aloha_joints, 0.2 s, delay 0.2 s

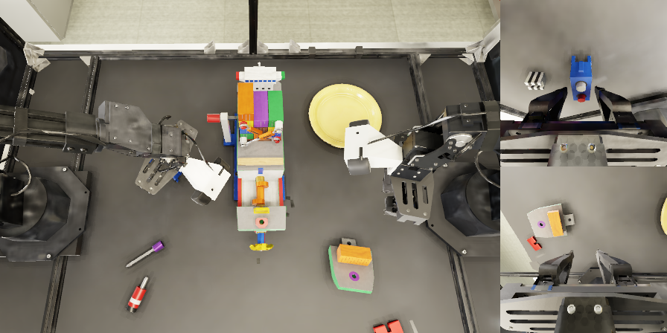R joints -10 -19 43 13 68 -3, -4 -239 140, -22 5 -97, 95 -21 -23, 42. L joints 10 9 30 15 67 34, 102 199 56, 17 30 -94, -86 51 0, 48. Camera -119 9 684, 32 0 -95, -1 -100 -1
[0.178, 0.165, 0.526, 0.257, 1.173, 0.589, 0.76, -0.169, -0.340, 0.753, 0.235, 1.194, -0.049, 0.66]

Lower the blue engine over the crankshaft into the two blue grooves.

[0.182, 0.159, 0.531, 0.253, 1.166, 0.593, 0.06, -0.169, -0.340, 0.753, 0.235, 1.194, -0.049, 0.66]
